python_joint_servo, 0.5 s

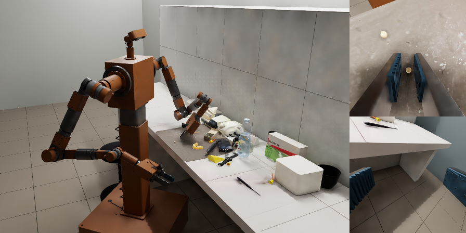R joints 68 -70 -83 -119 12 30 -8, 380 -398 45, 93 -2 -37, 9 -95 29, 88. L joints -111 -87 132 -110 -61 127 86, 262 166 23, -53 -19 -83, -33 94 0, 15. Camera 851 -1619 849, -32 88 -34, 94 34 0
right.servo_j([1.189, -1.230, -1.448, -2.084, 0.208, 0.520, -0.148])
right.gripper.move(0.088)
left.servo_j([-1.938, -1.517, 2.311, -1.923, -1.063, 2.224, 1.493])
left.gripper.move(0.015)

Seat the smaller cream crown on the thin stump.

right.servo_j([1.186, -1.236, -1.450, -2.084, 0.202, 0.518, -0.149])
left.servo_j([-1.931, -1.513, 2.315, -1.918, -1.053, 2.215, 1.503])
left.gripper.move(0.014)
